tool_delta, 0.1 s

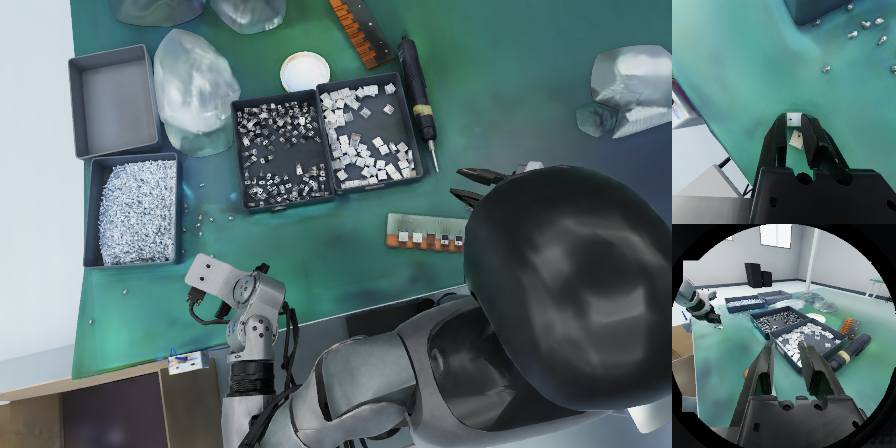R 187 604 231, -90 15 40, 41 -1 91, 26. L -179 743 92, -46 87 19, 39 1 92, 15. Camera 756, 0 96 27, 100 0 0

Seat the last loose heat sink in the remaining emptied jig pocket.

R525473517524532485501 L506501490499501500489
